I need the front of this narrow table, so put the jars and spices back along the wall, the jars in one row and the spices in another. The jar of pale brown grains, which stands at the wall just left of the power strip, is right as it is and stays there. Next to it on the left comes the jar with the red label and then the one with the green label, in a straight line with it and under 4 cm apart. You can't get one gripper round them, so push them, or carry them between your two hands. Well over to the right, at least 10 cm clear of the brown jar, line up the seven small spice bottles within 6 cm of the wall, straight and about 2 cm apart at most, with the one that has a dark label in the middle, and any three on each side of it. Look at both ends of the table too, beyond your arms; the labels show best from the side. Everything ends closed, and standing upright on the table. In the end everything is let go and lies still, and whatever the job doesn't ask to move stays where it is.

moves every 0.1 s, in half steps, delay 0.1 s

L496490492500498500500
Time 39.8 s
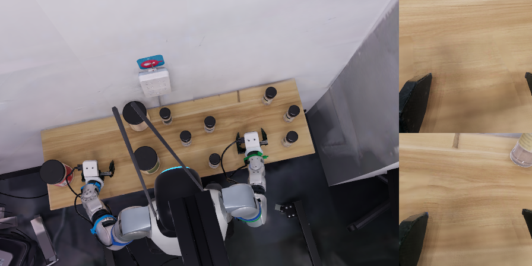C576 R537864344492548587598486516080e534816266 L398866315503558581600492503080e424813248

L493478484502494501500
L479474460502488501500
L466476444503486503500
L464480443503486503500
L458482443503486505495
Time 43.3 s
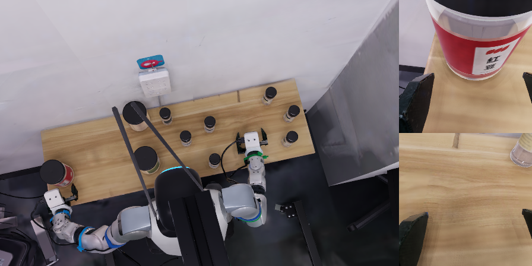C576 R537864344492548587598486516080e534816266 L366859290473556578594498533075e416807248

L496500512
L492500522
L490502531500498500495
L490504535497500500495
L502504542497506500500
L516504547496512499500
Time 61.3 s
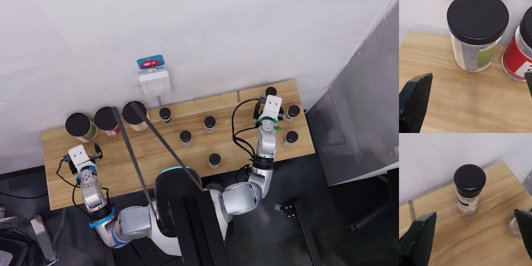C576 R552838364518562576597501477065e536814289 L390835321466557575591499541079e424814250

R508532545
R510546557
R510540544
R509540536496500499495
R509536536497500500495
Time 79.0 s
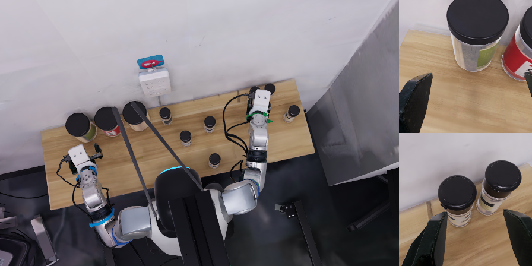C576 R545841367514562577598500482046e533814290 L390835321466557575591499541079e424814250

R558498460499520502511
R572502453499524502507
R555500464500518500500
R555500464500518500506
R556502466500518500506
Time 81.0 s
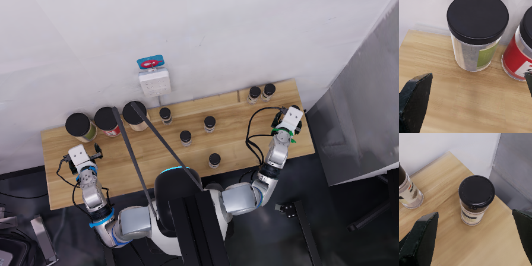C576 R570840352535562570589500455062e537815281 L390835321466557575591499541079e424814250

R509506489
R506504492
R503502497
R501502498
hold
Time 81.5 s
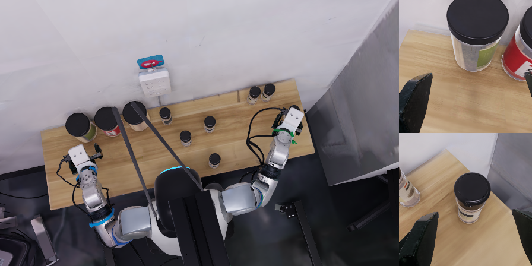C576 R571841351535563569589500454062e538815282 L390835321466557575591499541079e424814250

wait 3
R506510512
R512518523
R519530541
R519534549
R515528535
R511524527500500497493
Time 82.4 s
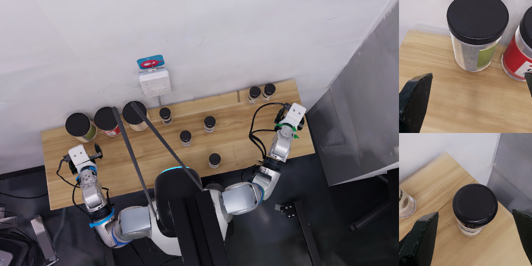C576 R575847358535564569589502454061e539813287 L390835321466557575591499541079e424814250

R511520527501498498493
R508510522501498498495
R506508515
R500504516
R499500514501498498460
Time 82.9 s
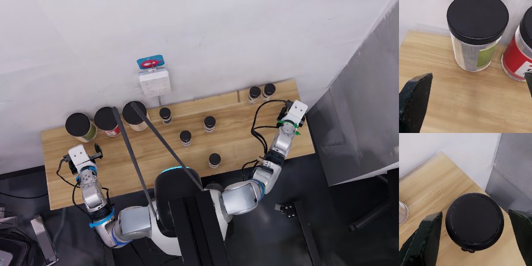C576 R577850361535564569588502453055e539811291 L390835321466557575591499541079e424814250

R500498510503498497460
R498494509503498497460
R497494507501498498461
R497494507501498498461
R497494507501498498461
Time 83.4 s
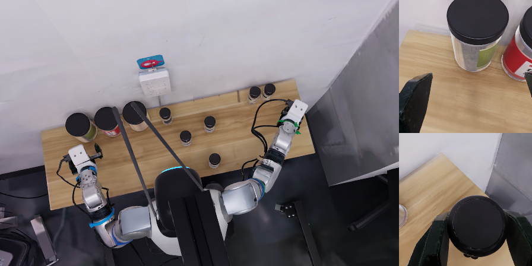C576 R577850362535563569589501454040e540811292 L390835321466557575591499541079e424814250

R497472507
R498452506
R501456506
R505472504
R503490500
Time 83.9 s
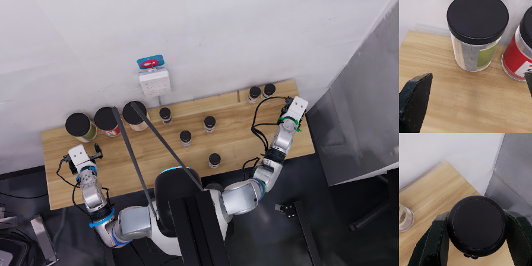C576 R576845362535564569589500455040e540810292 L390835321466557575591499541079e424814250

R503492500
R504492501
R504494501
R503496500
R503496500
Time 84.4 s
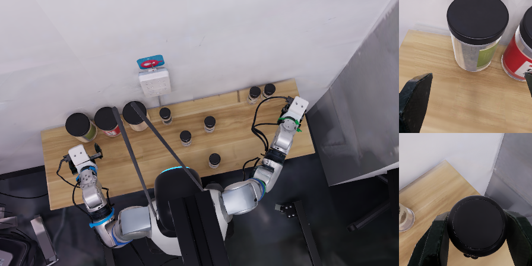C576 R576845362535563569589501454040e540810292 L390835321466557575591499541079e424814250

R502496501
hold
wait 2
R482500503500496500490
R462500505500494500490
R434502506500488500490
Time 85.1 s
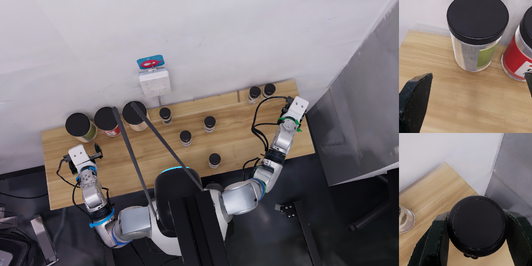C576 R575844363535562570589500455040e539811291 L390835321466557575591499541079e424814250

R418508503497486500490
R413506502498484499490
R439502502500488500490
R439502502500488500490
R430504500498488499490
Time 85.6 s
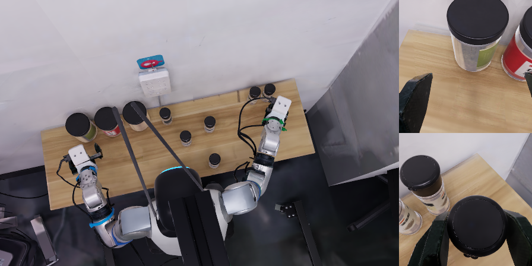C576 R561844363529562573593500462040e534815289 L390835321466557575591499541079e424814250

R410506500497484500490
R434504498498488499490
R437504505498488499490
R427506511498486499490
R412508514497484500490
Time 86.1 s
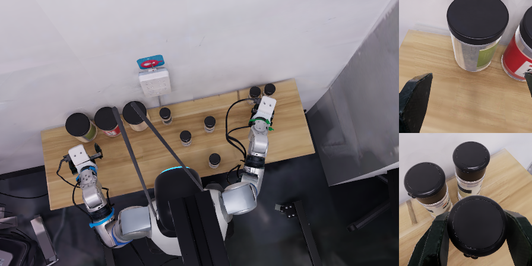C576 R546845364522563575596501471040e529817288 L390835321466557575591499541079e424814250

R433502513500488500490
R441504525500488500490
R445506533500490497490
R441510537498488499490
R450512527497490500490
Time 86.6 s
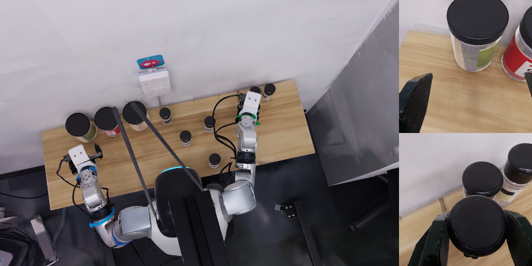C576 R533845370516562577598501479040e525816291 L390835321466557575591499541079e424814250

R464512525497494500490
R471512526
R477512525
R479510519
R481508518
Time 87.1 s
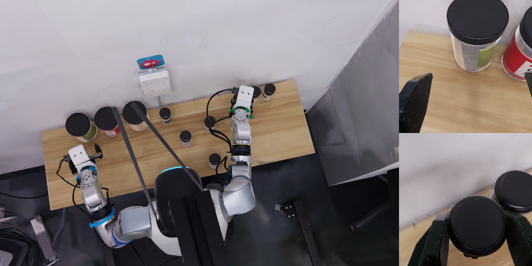C576 R530848375515563576598501479040e522815296 L390835321466557575591499541079e424814250

R484508513
R488512508
R491514505
R488510506
R488504506
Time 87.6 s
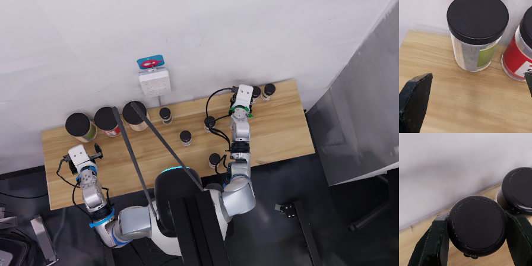C576 R530850376516564576598501479040e522814297 L390835321466557575591499541079e424814250

R488500506
R486500504
R485500503
R485500503
R486500501
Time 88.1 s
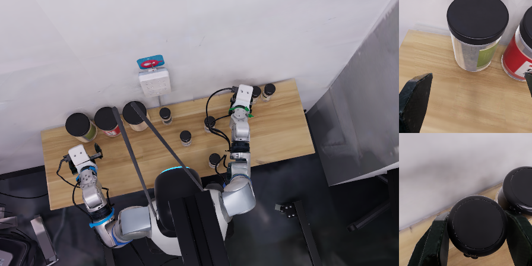C576 R529850376515563576598501480040e522814297 L390835321466557575591499541079e424814250

R490500502
R494500501
hold
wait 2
R500500500500500500514
R500500500500500500506
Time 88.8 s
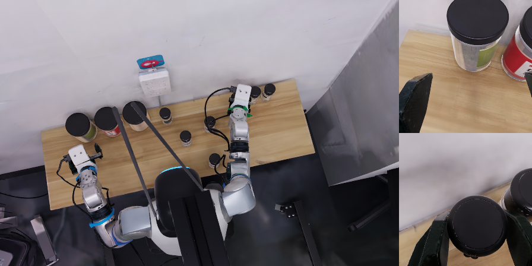C576 R528850377515563576598501480045e522814298 L390835321466557575591499541079e424814250

hold
hold
hold
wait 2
R498490490
R492480481
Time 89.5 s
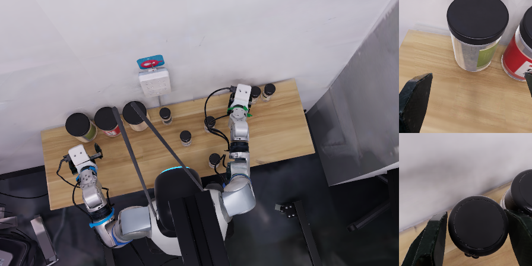C576 R528849377514563577598501481046e521815297 L390835321466557575591499541079e424814250

R488464464
R488456452500498500500
R467458452500488500500
R447468457500478500500
R428482462497470500505
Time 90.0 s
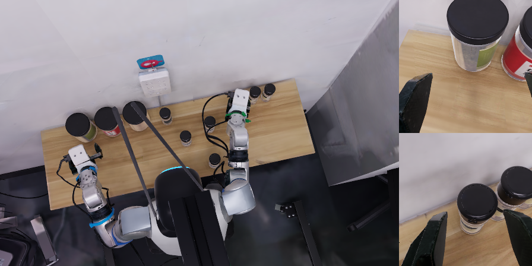C576 R523841368511562578599500486046e521817291 L390835321466557575591499541079e424814250

R422490463497468500505
R421496464497470500500
R420500466499470502506
R417504466499470502505
R419506470496470502500
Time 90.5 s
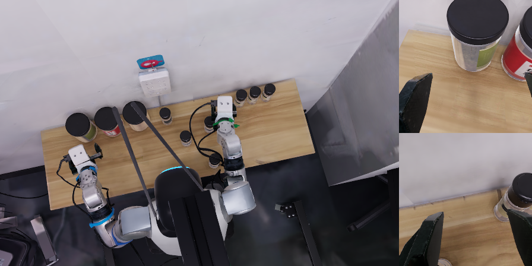C576 R507838362494561579600500508055e520818287 L390835321466557575591499541079e424814250

R416508471496470502505
R417510469497468500505
R417508472499468502500
R419510473497470500500
R417512472497470500500
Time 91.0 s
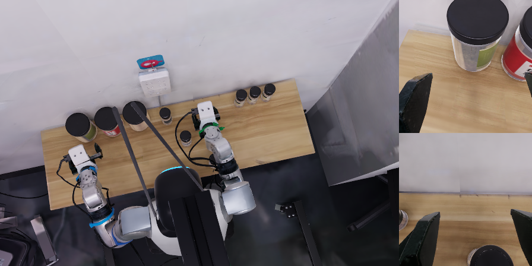C576 R489839357476561575595500531059e518818287 L390835321466557575591499541079e424814250

R419512473497472500500
R425510472497472500500
R436508477497478500500
R448510481498480499500
R457510483497484500500
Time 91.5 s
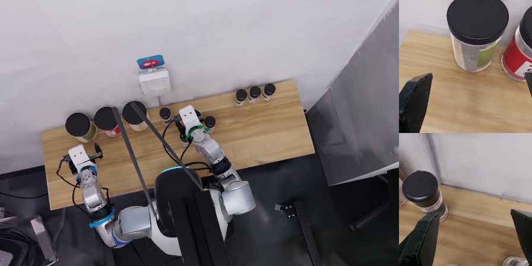C576 R474840353462562569587500549059e516818288 L390835321466557575591499541079e424814250

R466508485497488500500
R476506488497492500500
R479506491497492500500
R481506492498494499500
R481506492498494499500
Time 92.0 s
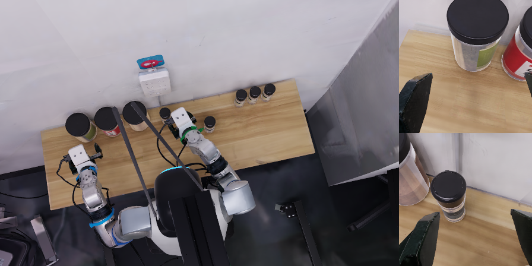C576 R469840351457562565583500555059e515818289 L390835321466557575591499541079e424814250

R482506491497494500500
R482504493497494500500
R485504493
R489506494
R494506495
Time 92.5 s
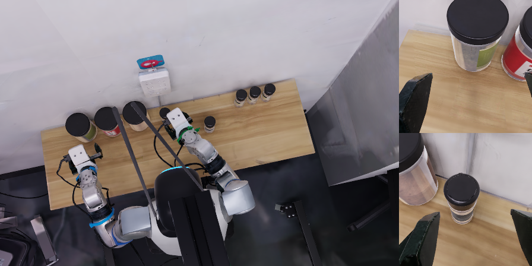C576 R466840350455562564581500558059e514817290 L390835321466557575591499541079e424814250

R498506496
R498504496
R498504499
R498504499
R500504497
hold
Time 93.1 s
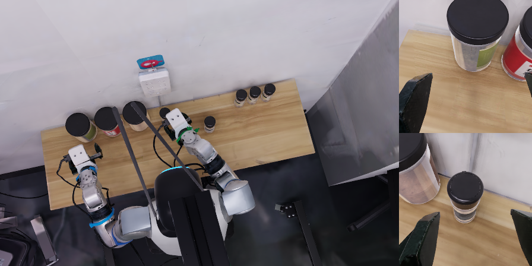C576 R465841350454563563581500558059e513817291 L390835321466557575591499541079e424814250

hold
R487510507
R475520515
R468532530
R467536538
R477528528
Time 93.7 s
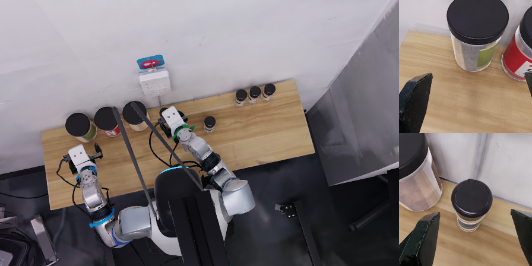C576 R459845355454563563581501558059e510816293 L390835321466557575591499541079e424814250

R484526523500500500494
R486522524500500500494
R488514521
R493510515
R496508512
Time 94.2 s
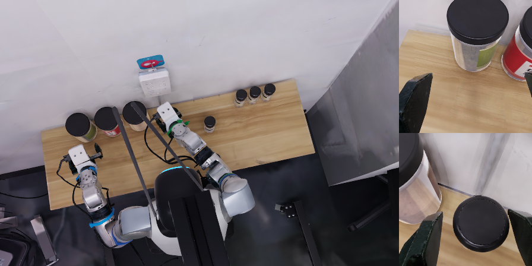C576 R457849358454563562581501559054e507814297 L390835321466557575591499541079e424814250

R495502509502500501460
R498498506502500501460
R497496503502500501460
R497496503502500501461
R499496504502500501461
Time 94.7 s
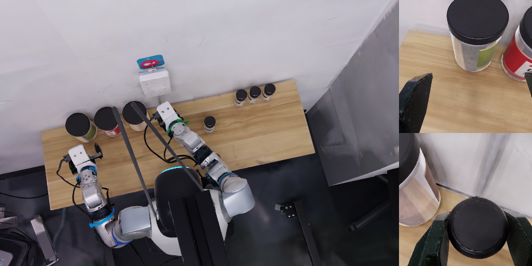C576 R456850359454563563581501558040e507813297 L390835321466557575591499541079e424814250

R499474504
R499452504
R497456503
R499472504
R499490502
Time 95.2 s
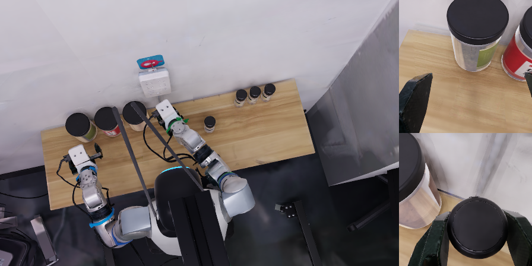C576 R456845359455563563581500559040e506813298 L390835321466557575591499541079e424814250

R497492503
R499492504
R499492504
R499494502
R499494502
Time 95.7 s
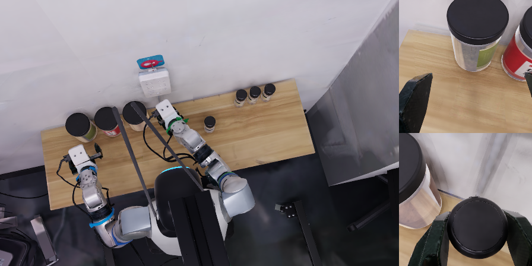C576 R456845359454563563581500559040e506813298 L390835321466557575591499541079e424814250

hold
hold
hold
R516500505500506500490
R532500511500512500490
R556504520500522500490
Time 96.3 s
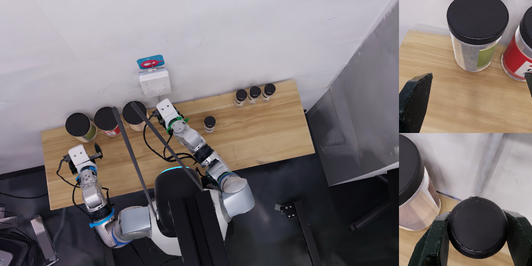C576 R458844360456562565583500556040e507813297 L390835321466557575591499541079e424814250

R573510521498526499490
R573508521498528499490
R574506524500528500490
R575506525499530502490
R574508526499528502490
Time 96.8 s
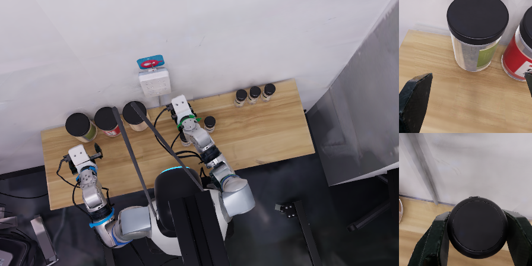C576 R473845365470563572592500539040e510815296 L390835321466557575591499541079e424814250

R578506527500530500490
R581506527500530500490
R578506524500530500490
R579504523500530500490
R582504520499530502490
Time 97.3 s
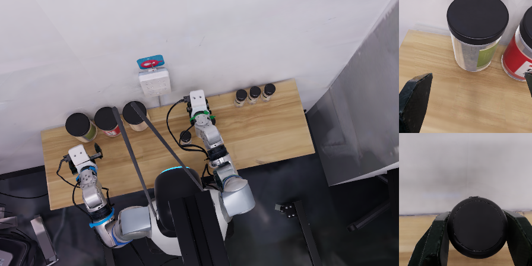C576 R489845371486562577598500517040e513815296 L390835321466557575591499541079e424814250

R583508518497530500490
R582510513498528499490
R576512508498524499490
R567508506498520499490
R553510502498514499490
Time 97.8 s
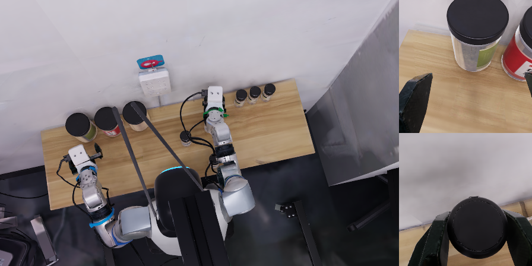C576 R506845374502562578600501497040e516815296 L390835321466557575591499541079e424814250

R542514498498508499490
R535516498
R531514497
R525514497
R523512498
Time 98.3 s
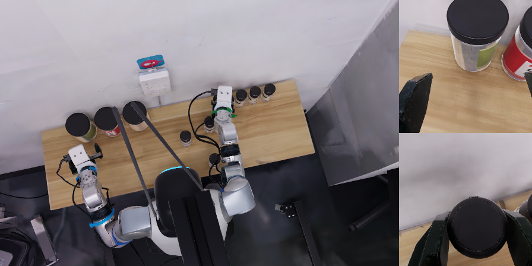C576 R512846374504562578600500494040e518815296 L390835321466557575591499541079e424814250

R517510498
R514516496
R511520496
R511524496
R510518498
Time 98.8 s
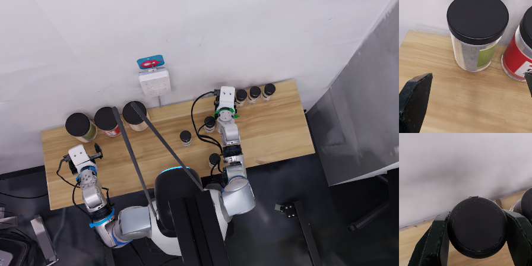C576 R514849375504562578600501494040e519815295 L390835321466557575591499541079e424814250

R510514498
R508510496
R508508496
R507506495
R507506495
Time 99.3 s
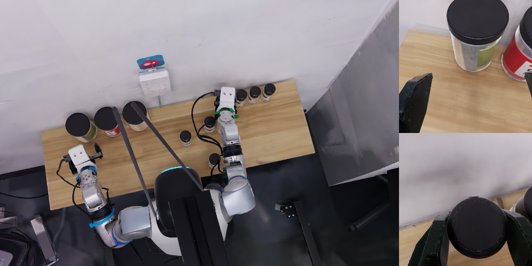C576 R514850374504562578600502494040e519815295 L390835321466557575591499541079e424814250

R505504497
hold
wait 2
R502500501500500500514
R502500501500500500506
hold
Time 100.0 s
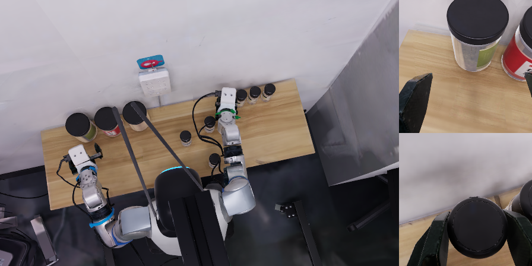C576 R515850374504562578600501494048e520816295 L390835321466557575591499541079e424814250

hold
hold
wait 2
R497490487
R493478477
R489458460500496500500
